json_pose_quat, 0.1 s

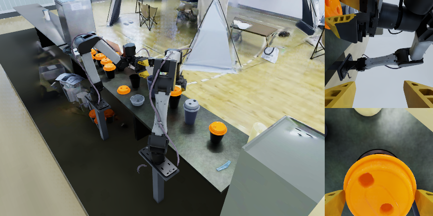R 335 -51 134, 17 13 -98, 60 -80 0, 78. L 251 96 225, -4 -100 0, 0 0 100, 56. Camera -426 -849 852, 51 60 -62, 77 -64 0
{"right": {"position": [0.335, -0.051, 0.134], "rotation": [0.034, -0.944, -0.313, -0.100], "gripper": 0.078}, "left": {"position": [0.251, 0.096, 0.225], "rotation": [0.706, 0.708, -0.013, -0.015], "gripper": 0.056}}

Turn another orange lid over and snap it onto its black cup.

{"right": {"position": [0.339, -0.047, 0.135], "rotation": [0.042, -0.940, -0.321, -0.111], "gripper": 0.076}, "left": {"gripper": 0.057}}
